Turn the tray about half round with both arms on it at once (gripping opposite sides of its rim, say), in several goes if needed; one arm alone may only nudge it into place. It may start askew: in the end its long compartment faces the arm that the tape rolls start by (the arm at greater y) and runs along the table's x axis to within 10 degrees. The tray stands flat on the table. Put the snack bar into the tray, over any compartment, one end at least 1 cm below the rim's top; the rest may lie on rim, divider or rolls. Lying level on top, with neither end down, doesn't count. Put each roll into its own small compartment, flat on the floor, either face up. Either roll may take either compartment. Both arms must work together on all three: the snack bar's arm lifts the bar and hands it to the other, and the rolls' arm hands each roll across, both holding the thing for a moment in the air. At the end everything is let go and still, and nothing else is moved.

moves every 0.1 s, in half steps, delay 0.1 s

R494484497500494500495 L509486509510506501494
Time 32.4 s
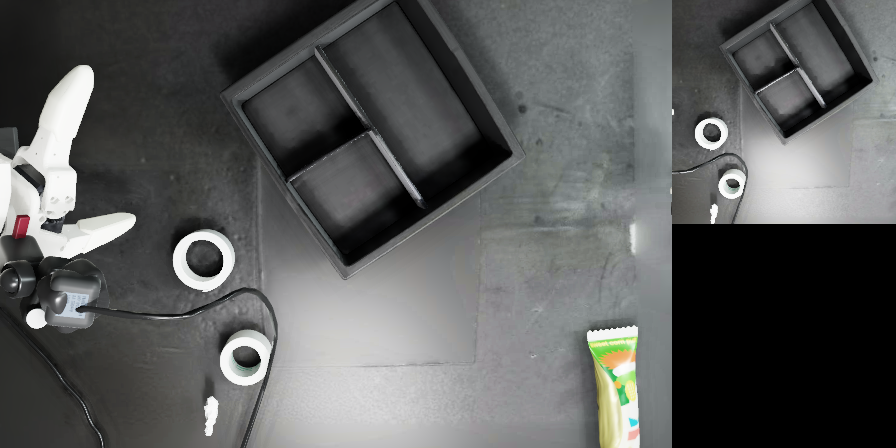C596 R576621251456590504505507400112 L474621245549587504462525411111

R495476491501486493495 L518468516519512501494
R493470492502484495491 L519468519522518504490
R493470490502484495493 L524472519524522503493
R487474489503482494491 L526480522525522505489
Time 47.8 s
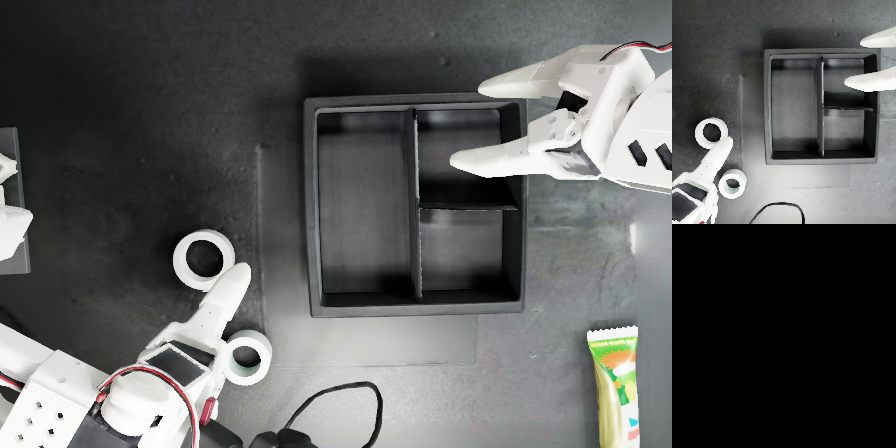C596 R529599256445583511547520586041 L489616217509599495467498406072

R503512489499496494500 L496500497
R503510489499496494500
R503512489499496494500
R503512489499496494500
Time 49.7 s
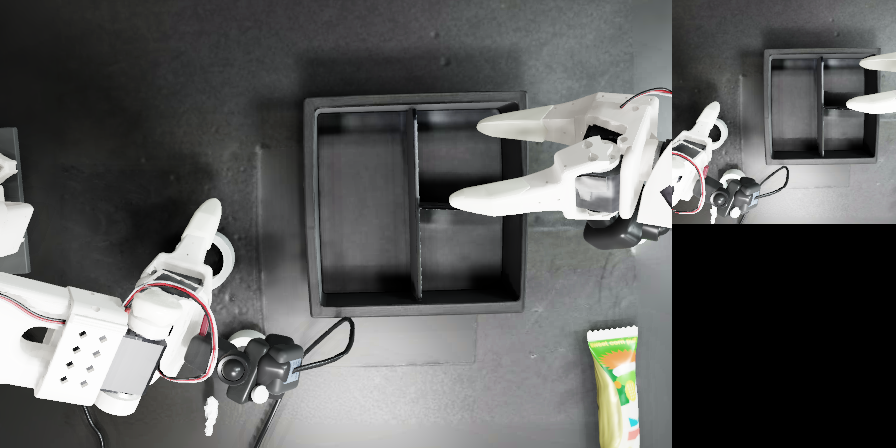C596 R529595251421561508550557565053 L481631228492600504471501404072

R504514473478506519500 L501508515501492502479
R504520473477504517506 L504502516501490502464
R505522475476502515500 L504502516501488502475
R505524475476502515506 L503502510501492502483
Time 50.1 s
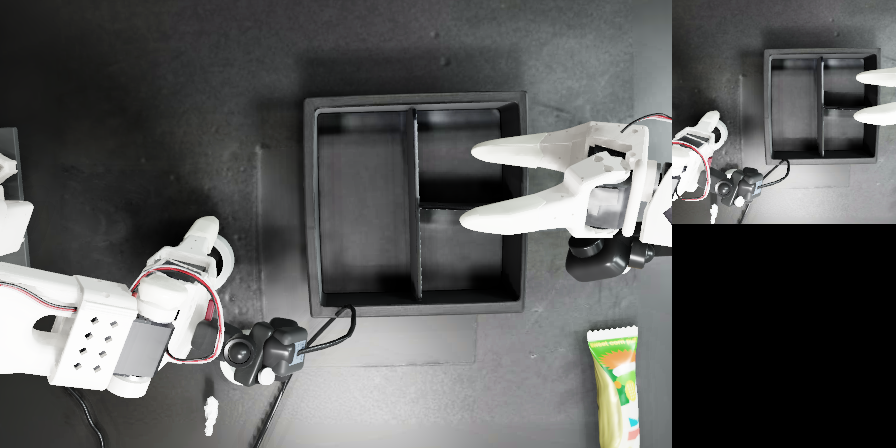C596 R529595248411545504541576550059 L481633230492600504474501403047

R503528476475502513500 L503502505500496500483
R504530482486498503500 L502474504498498492483
R507530487499496489500 L502452504494498485490
R506522490501496490500 L504462503495498487490
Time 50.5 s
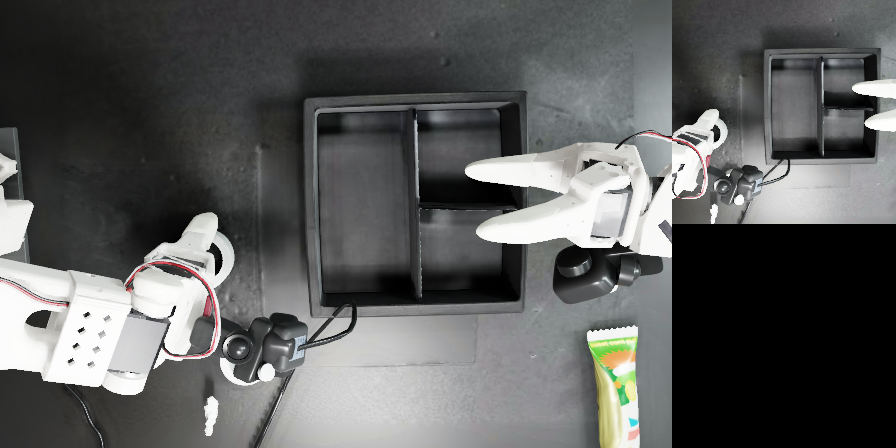C596 R529595246405533501530587538064 L482630231495600502476501403047

R506520490500496491500 L502470504494498485490
R506520490501496490500 L502466504494500481490
R504520491501496490500 L502466504494500481490
R504518491500496491500 L500484504497498490490
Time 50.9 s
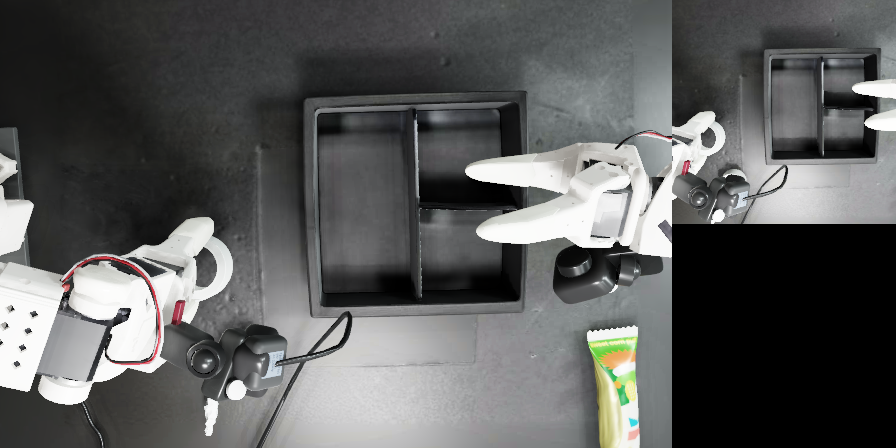C596 R529596246406533501531587538064 L483622230508600497475500403047

R504518491501496493500 L500486504498498492490
R504518491501496493500 L500484504497498490490
R506520490501496490500 L502482504497498490490
R505518488501496490500 L500486504498498492490
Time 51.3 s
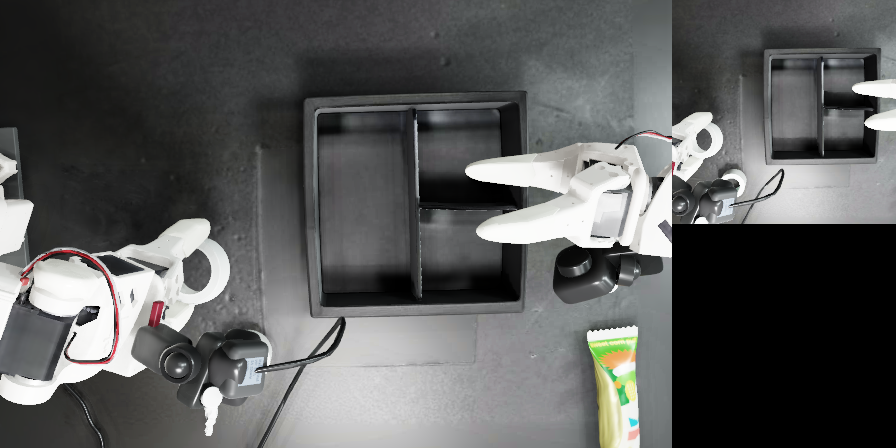C596 R529596246406533501531587538064 L483618230516599495474499403047

R504520491501496490500 L502486504498498492490
R504518491501496493500 L502486504498498492490
R504516491501496493500 L500486504498498492490
R504520491501496490500 L500492504
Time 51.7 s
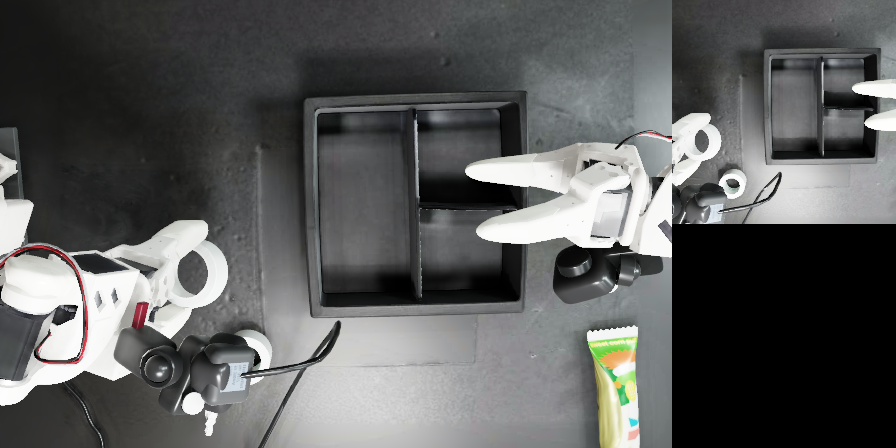C596 R529596246406533501531587538064 L484615230522597493474499404047

R506520490501496490500 L500500504
R505518488501496493500 L500502504
R504518491501496493500 L500500504
R504520491501496490500 L502498504
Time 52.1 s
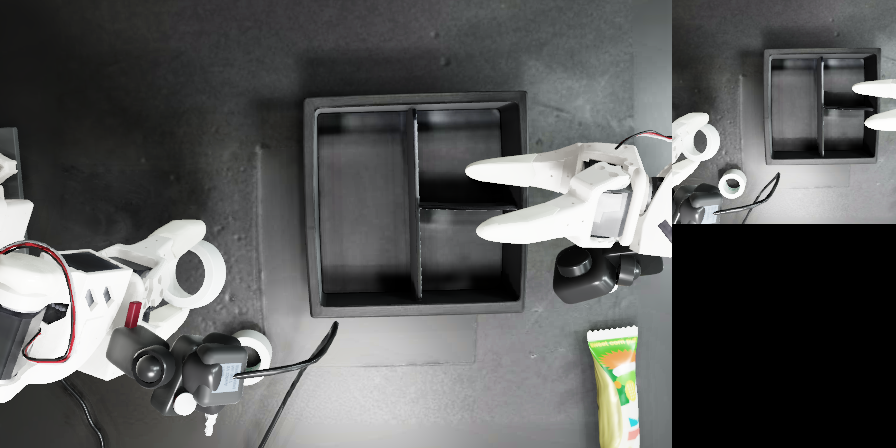C596 R529596246406533501531587538064 L484615230522597492473499404047

R504520491501496490500
R505518488501496490500
R505518488502496492500
R503516489501496493500
R504518491500496491500
R504518491501496490500
R504518491502496492500
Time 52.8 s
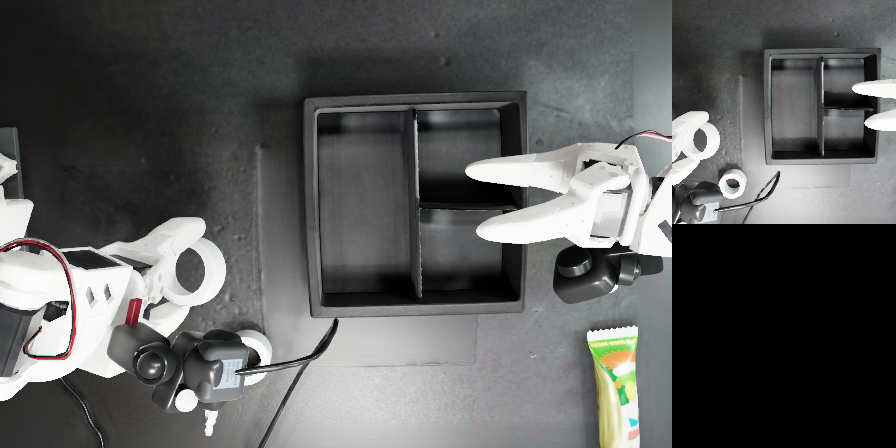C596 R529596246406533501531587538064 L484615231522597493474499403047

R504516491501496493500
R505522484490498503500 L518496504496496484490
R505528479477498512500 L539490509490490469490
R506536478472498511500 L544488510490490465490
R506534477473498513500 L541488512492490464490
R504530478473496513500 L541488512492492464490
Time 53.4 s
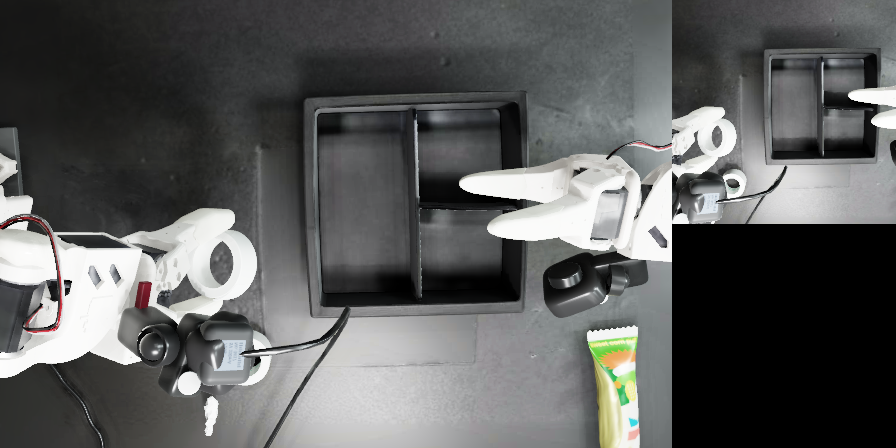C596 R529597244402518497517596522064 L491612232542590489480498402047

R505532479473496510500 L541488512494492464490
R505528479474494512512 L539492513495492466490
R503524480476494511512 L539496513496494468490
R501518486488494504508 L539496513496494468490
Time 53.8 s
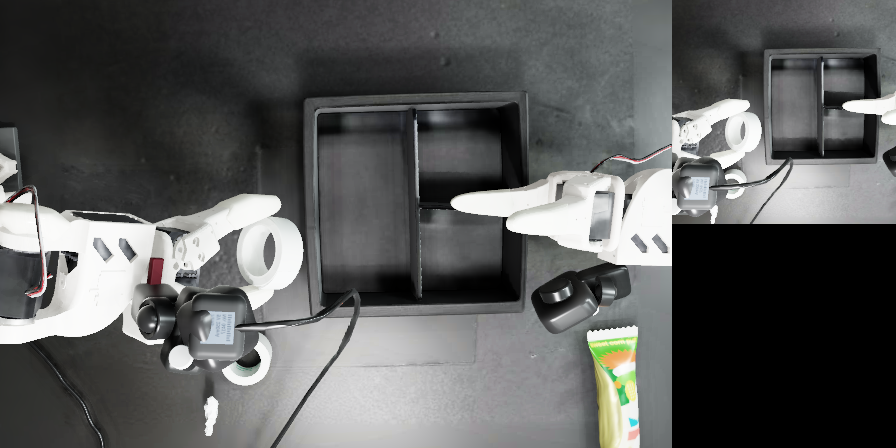C596 R530600242400502493502600501070 L501608235566574488484498401047

R501516490500496496500 L537496514496494468490
R501514490502496495500 L539492513497494465490
R503514489502496495500 L538494511498494467490
R503514489501496493500 L530494509499496473490
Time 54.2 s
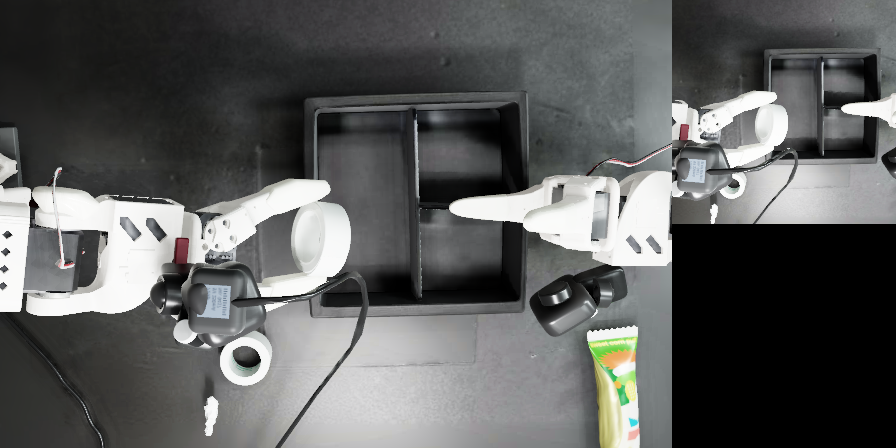C596 R530601242400499493499600498075 L510604238584553490489499401047

R502514492501496493500 L524494507500498479490
R502514492501496493500 L522494506499498482490
R501514490501496493500 L522496506499498482490
R503514489502496492500 L527488508500498475490
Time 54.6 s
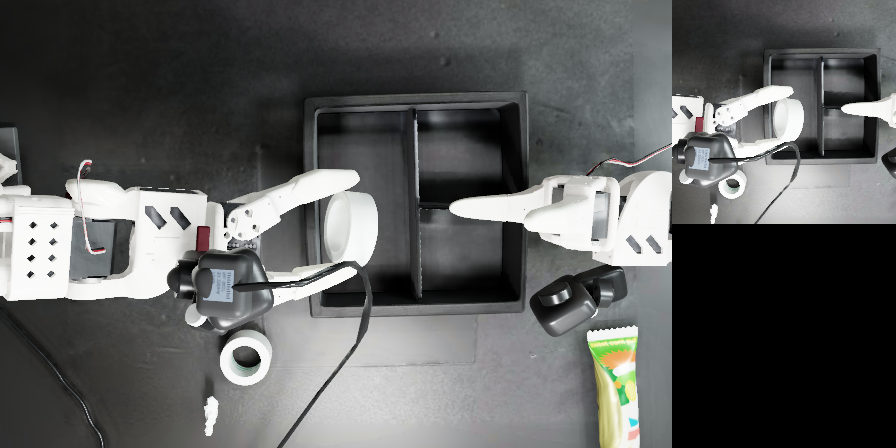C596 R530601242400499493499600497075 L515603240591540492491500400047

R503514489503496494500 L530488509499496473490
R502514492502496495500 L527490508498498476490
R502512492502496495500 L515494503500498487490
R502514492502496492500 L513496502501498488490
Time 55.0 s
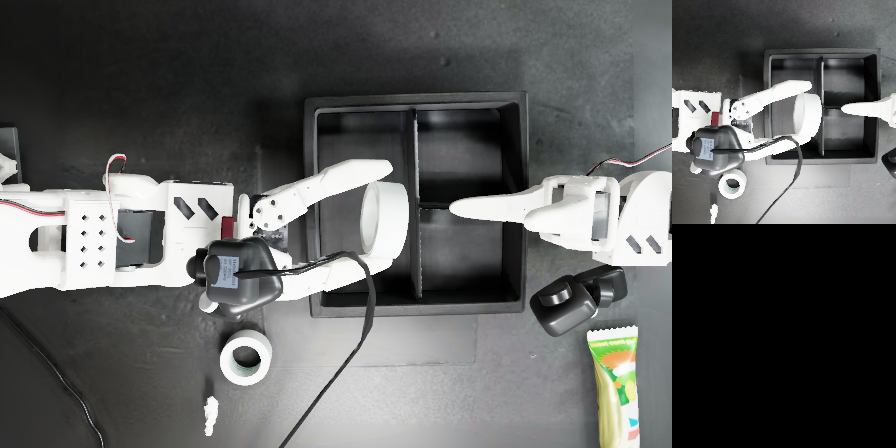C596 R530601242400499493499600497075 L520601241596526494493501400047

R503514489502496492500 L515492503501498486490
R501514490502496495500 L515492506501498486490
R501512490502496495500 L515492506500498484490
R503514489502496492500 L516492505500498484490
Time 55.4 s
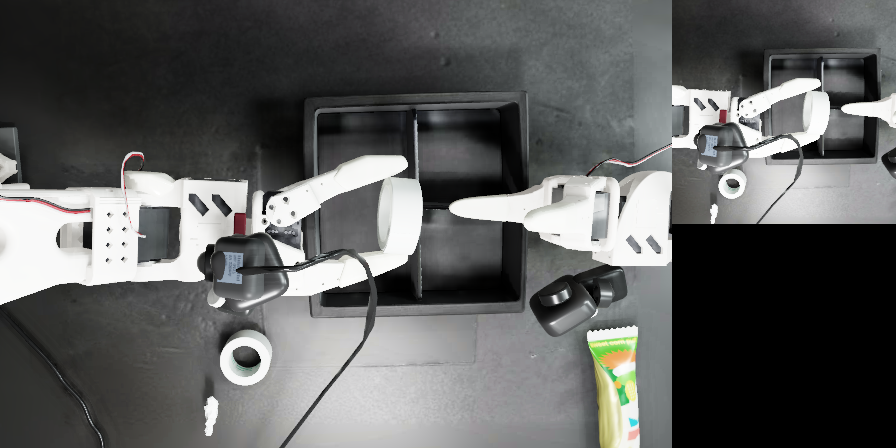C596 R530601242400499493499600497075 L523600242598517495494503400047

R503514489502496492500 L515494503501498488490
R503514489502496495500 L508494502501500493490
R502514492502496495500 L503496501
R502514492502496492500 L502494499
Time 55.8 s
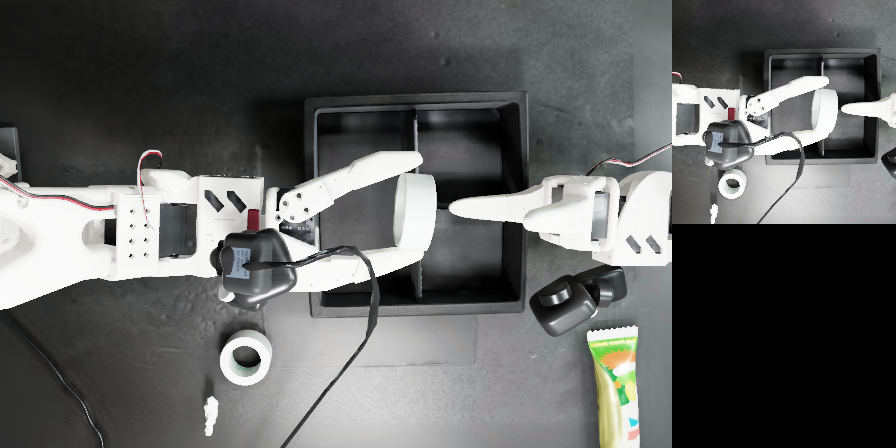C596 R530601242400499493499600497075 L525599243599512495495503400047

R503514489502496492500 L502496499
R503512489502496495500
R503514489502496495500 L502494499
R502514492502496492500 L500494500
R502514492502496492500 L502494499
R503512489502496495500 L502496499
R503514489502496495500 L502496499
R502514492502496492500 L501496502
R503514489502496492500 L500494500
R503512489502496495500 L502496499
R502514492502496495500 L502496499
R480520497501500490500 L502494499
R462524502503500489500 L502496499
R474522503501500490500 L502494499
R479520500502500492500 L502494499
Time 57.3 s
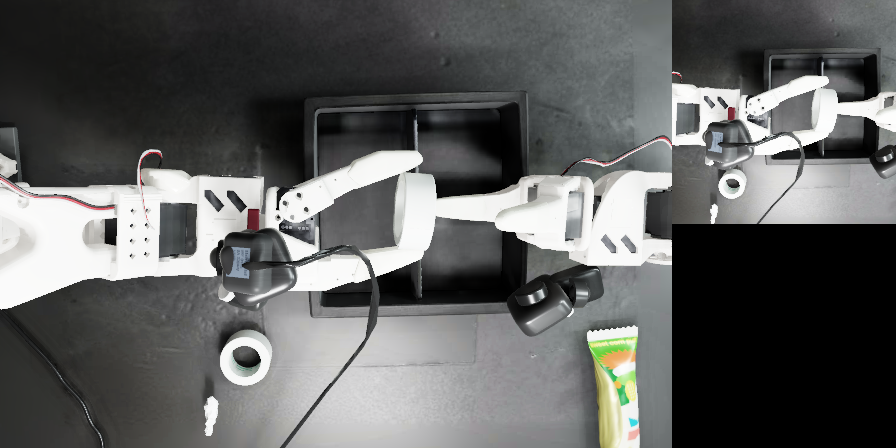C596 R525601242400498493499600497075 L525599243599511495495503400047

R475520500502500492500 L502496499
R476520502501500490500 L502496499
R481518503502500492500 L502494499
R493520499501500493500 L502496499
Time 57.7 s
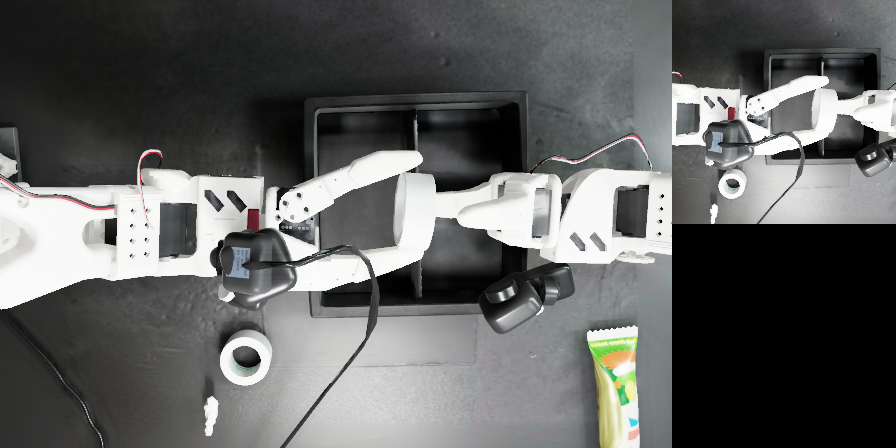C596 R520601243400498493499600497075 L525599243599511495495503400047

R501512497501498493485 L502496499
R503504496502498492485 L502494499
R504504495502498492474 L502494499
R503502496502498495482 L502496499
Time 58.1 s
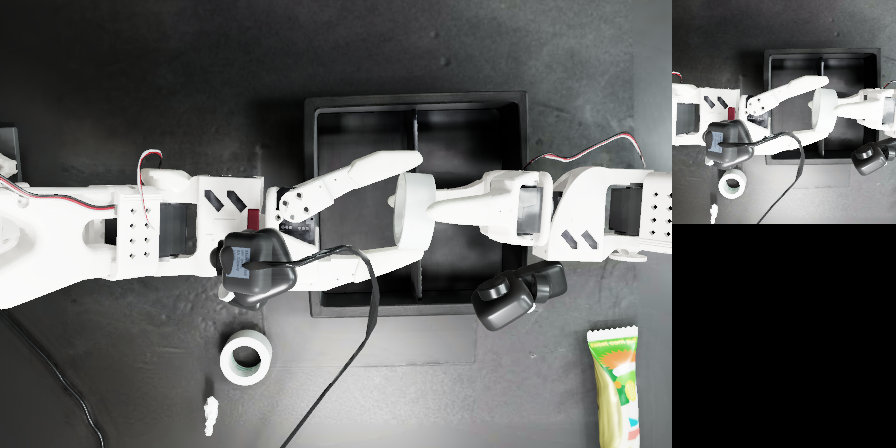C596 R519601243400499494499600497060 L525599243599511495495503400047

R503506496502498492473 L502496499
R503506496502498492481 L502496499
R504508495501498493482 L502496499
R503510496501498493482
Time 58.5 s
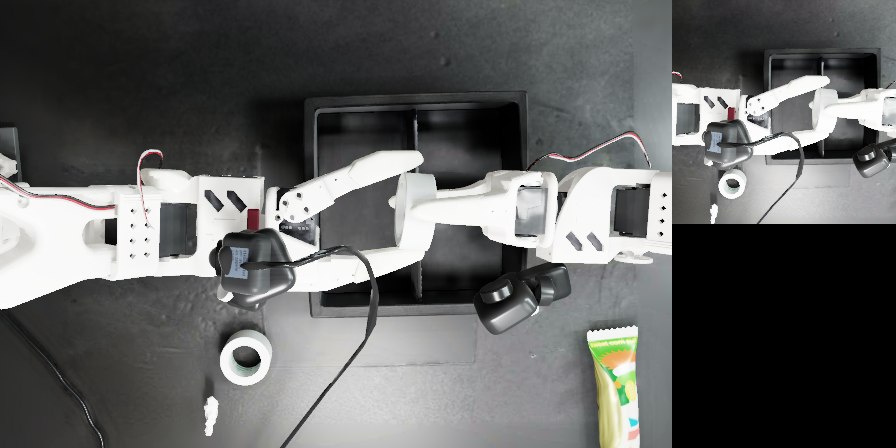C596 R519599243400499494499600497048 L525598243599510495495503400047

R503512496503498494482
R503510496502498495490
R503510496501498493490
R503510496503498494490
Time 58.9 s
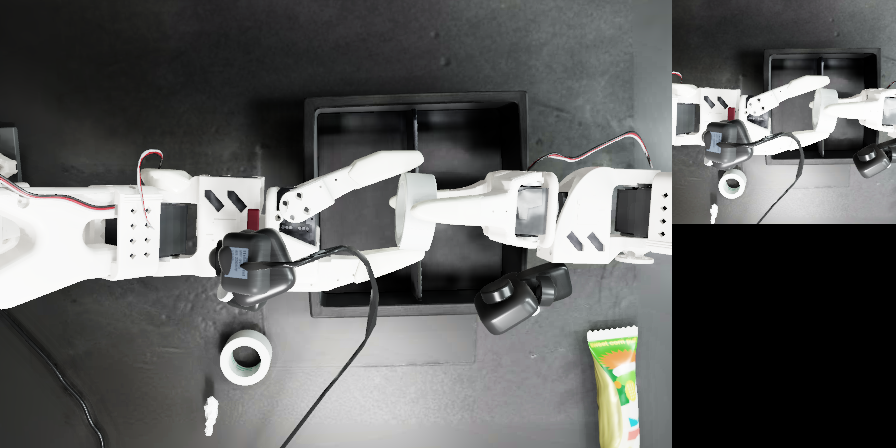C596 R519599243400499494500600497048 L525598243599510495495503400047

R503512496502498495490
R502512495501498493490
R503512496502498495490
R503512496502498495490
R503512496503498494490
R502512495503498494490
R503512496501498493490
R503512496501498493490 L499498489499504498514
R503512496502498495490 L499498478499508498500
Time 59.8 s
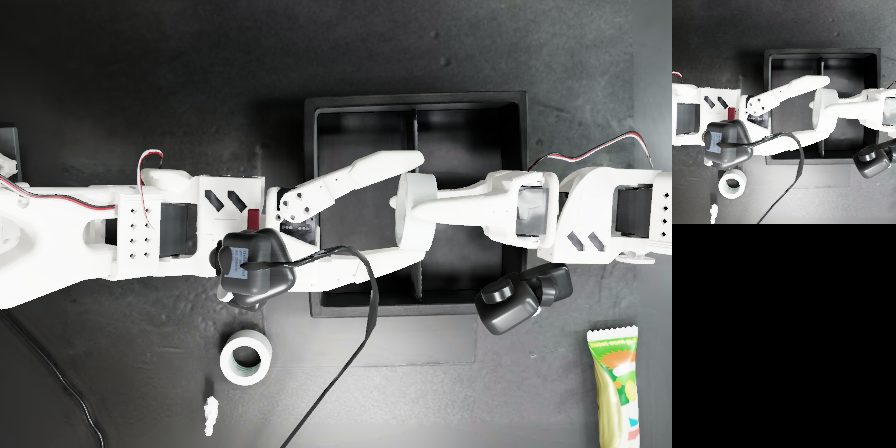C596 R519599243400500494500600497048 L525598243599510495495503400048

R503514496502498495490 L498498480499506498516
R502512495503498494490 L498500483500506500508
R503514496502498492490 L470502491500504509500
R503514496501498493490 L441504496502502520500
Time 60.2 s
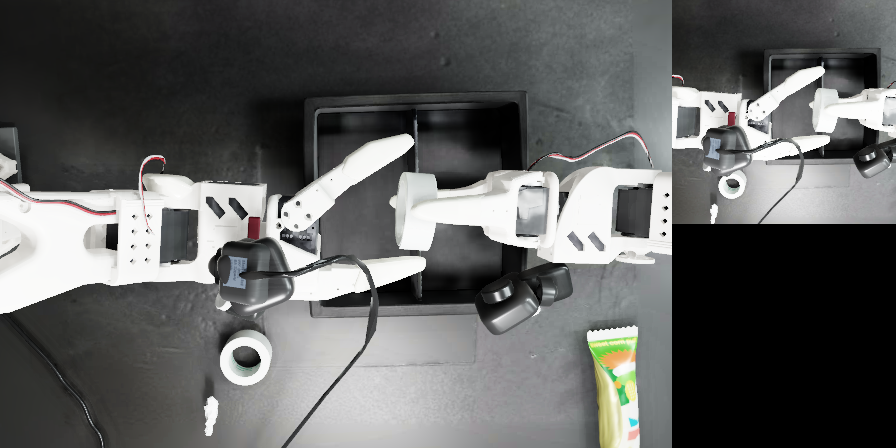C596 R519599243400500494500600497048 L524598241599510493493503400064

R508518498496500480490 L441508491502506529500
R513522500489500467490 L449512482502508533500
R517520502484502463490 L457514471504512532500
R518524504486504462490 L463516465504516532500
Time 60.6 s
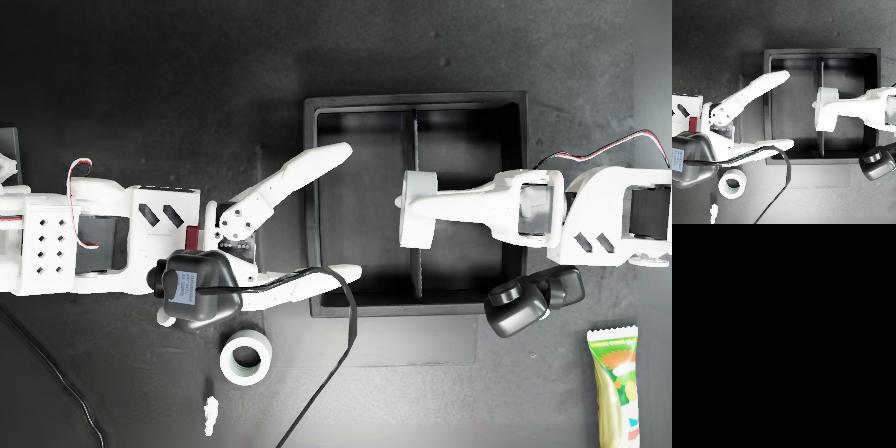C596 R520600244401511494512599491048 L514600238595529490488503401064

R516518505488504465490 L468516465505516529500
R515516503485504465490 L469510464505516527500
R515518503485506465490 L469514464507518530500
R515518503488506465490 L469514464506518528500
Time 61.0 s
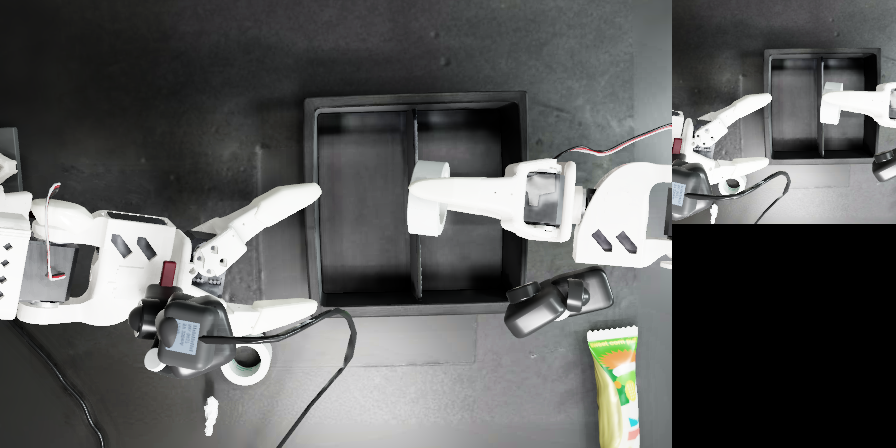C596 R522602245406535495535591479048 L507605231583552482477503403064

R514514504486506466490 L469512464507518526500
R515514503486508466490 L469512464508518527500
R515516503488508465490 L470514466511518528500
R515518503488508465490 L469520467512518530500
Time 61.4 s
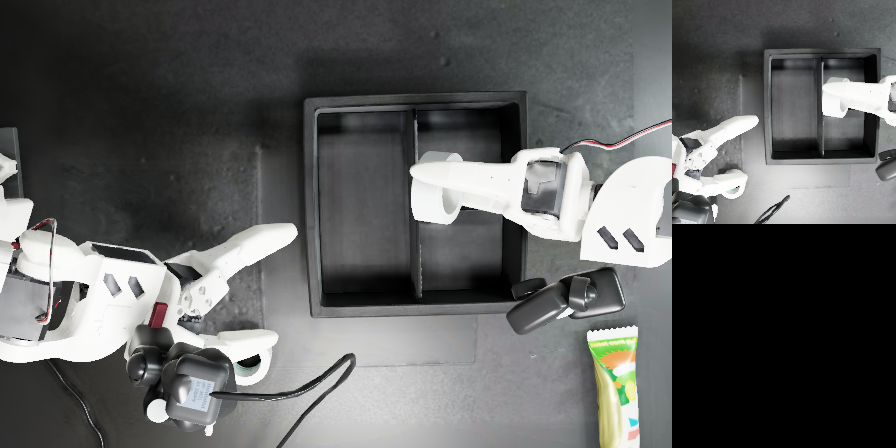C596 R524604247417556496554578467048 L501610224567570477465503406064

R517520502488510465490 L469520467513520529500
R517522502489510463490 L469518467515520528500
R518520504489510463490 L469516469514520526500
R518522504489512463490 L469516469514520526500
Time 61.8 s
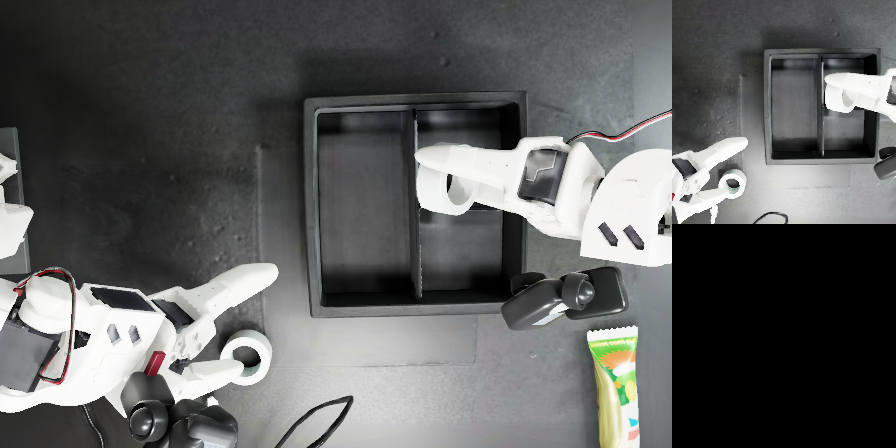C596 R526605248430572496565561456048 L495614217548584477452503412064

R517520502491512466490 L470516471516518525500
R514518501493508470490 L475514475513516520500
R514518501495506473490 L478512480510514515500
R516520500493510470490 L487508489507508508500
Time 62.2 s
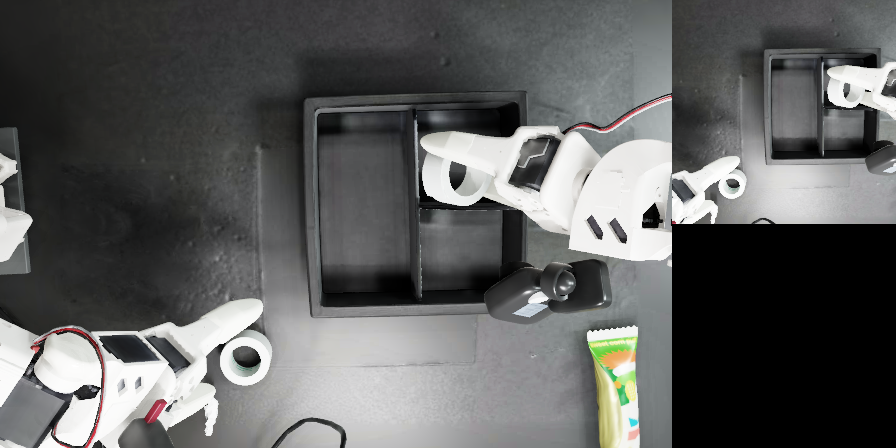C596 R528607250445583496571545446048 L490617211532593480441503419064

R519520501491512466490 L495504496
R513514502495506478490
R512514501497506477490 L496502500
R519518501494512467490 L496502500
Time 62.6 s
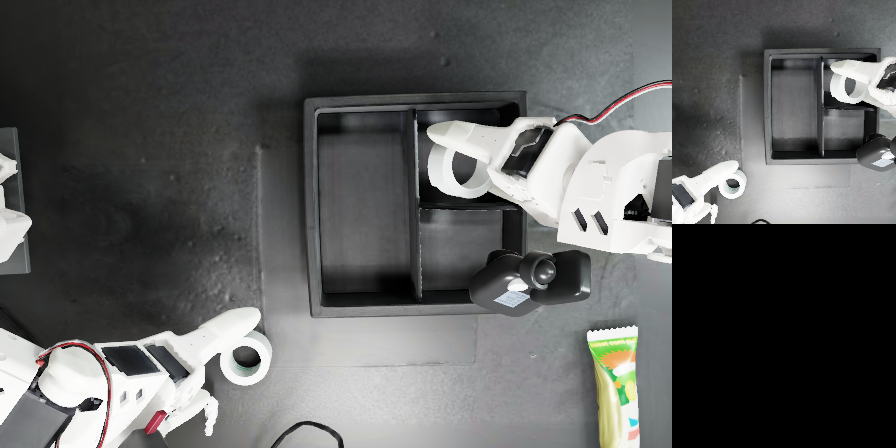C596 R529608251458591496573531438048 L489617210530594481440503420064

R513516500496508475490 L496502500
R513514500497506477490 L496500500
R519516501495510469490 L496502500
R514516501496508475490 L496502500
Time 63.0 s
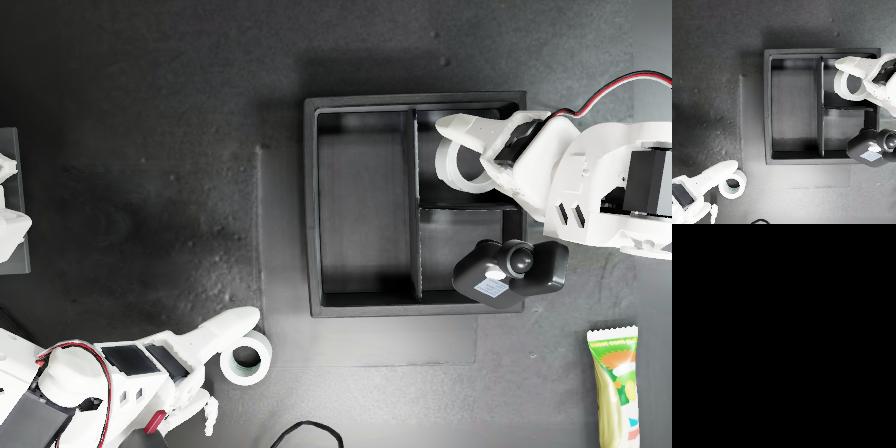C596 R531610252473596495571516432048 L489617211529594481440503420064

R506512499498502488490
R507510496500498491490 L496502500
R507510496500498491490
R507512496500498491490
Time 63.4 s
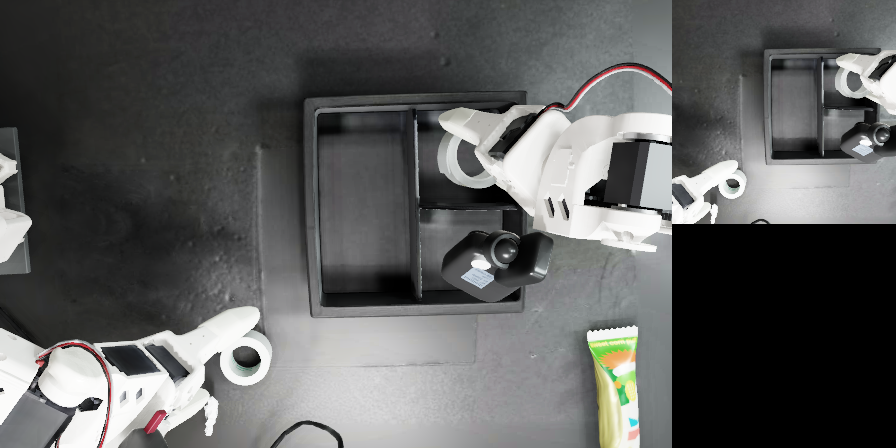C596 R531610252477597494570512429047 L489617211529594481440503420064

R507512496499498494490
R509512495500498491490 L496502500
R509512495500498491490
R507510496499498494490
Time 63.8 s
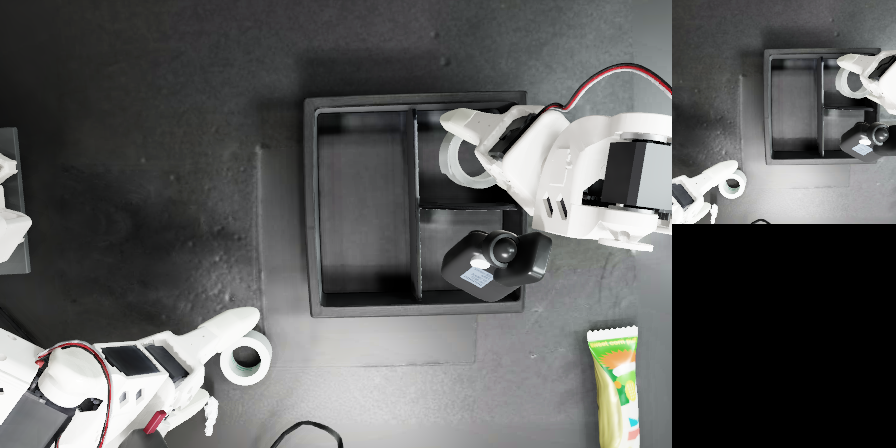C596 R532611252478597494570511429047 L489617210529594481440503420064

R507510496501498493490
R507510496501498493490
R507510496499498494490
R507508496499498494490
R505508497499498494490
R505508497499498494490
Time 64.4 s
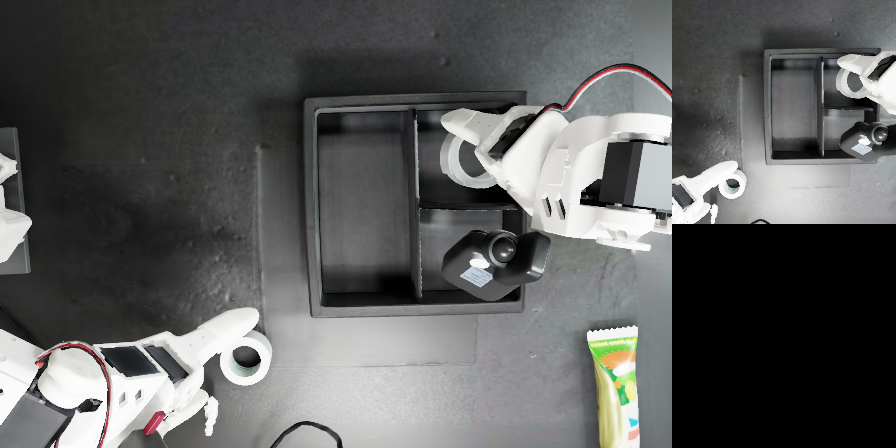C596 R532611252479598494570511429047 L489618210529594481439503420064

R507510496499498494490
R505508497499498494490
R504506495499498494490
R507508496499498494490
R507510496499498494490
R507510496501498493490
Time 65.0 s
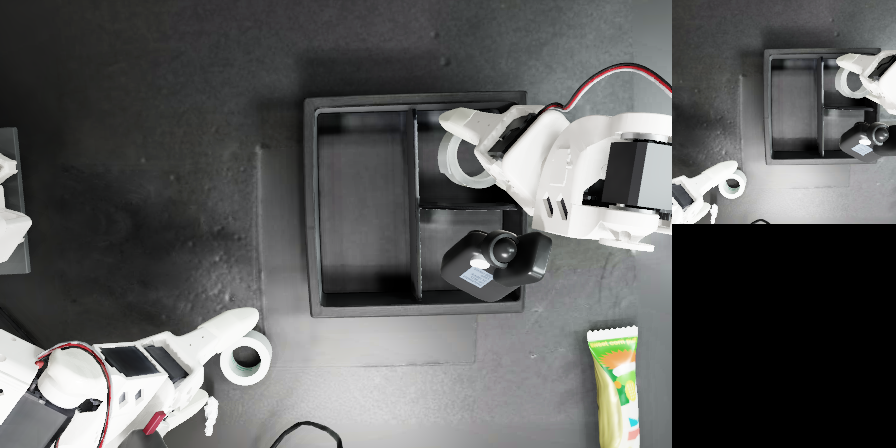C596 R531610252478597494569512429047 L489618210529594481439503420064

R509510495500498491490
R509534495499496485490 L503506494509500513500
R511556494498496480490 L509512486518502524500
R509560495498498480490 L513514482519502526500
R509554495498498483490 L510516485521502525500
R507542496500498487490 L509520488521500525500
